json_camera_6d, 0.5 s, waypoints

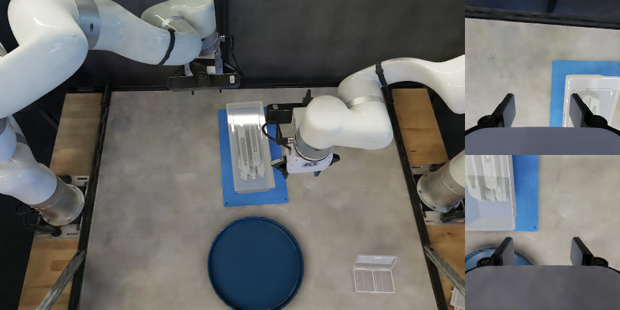R 170 42 885, 1 40 92, 100 -8 3, 70. L -74 -188 996, 1 46 89, 100 -8 3, 70. Camera 978, -1 -43 -90
{"right": {"position": [0.170, 0.042, 0.885], "rotation": [-0.088, -0.915, 0.395, 0.996, -0.084, 0.029], "gripper": 0.070}, "left": {"position": [-0.074, -0.188, 0.996], "rotation": [-0.087, -0.885, 0.458, 0.996, -0.082, 0.030], "gripper": 0.070}}

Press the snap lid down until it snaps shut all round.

{"done": true}
